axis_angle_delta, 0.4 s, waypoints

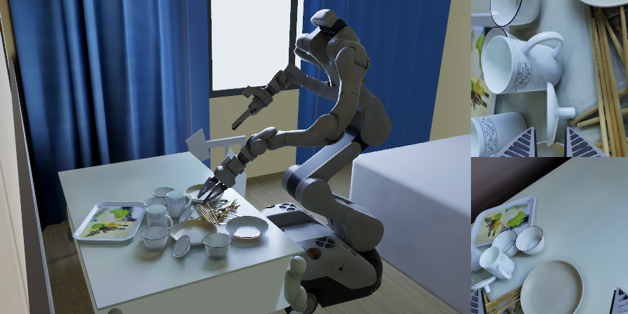R 337 -266 326, 76 1 -65, -32 -87 -38, 119. L 590 27 109, 67 -18 -72, -71 10 -70, 27. Camera 1076 1743 947, -33 -88 -34, -94 35 0

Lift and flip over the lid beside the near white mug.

right position: 0.1 0.0 0.0
left position: 4.2 -0.8 -4.5; rotation: -0.41 -0.71 0.58 1.2; gripper: 2.7
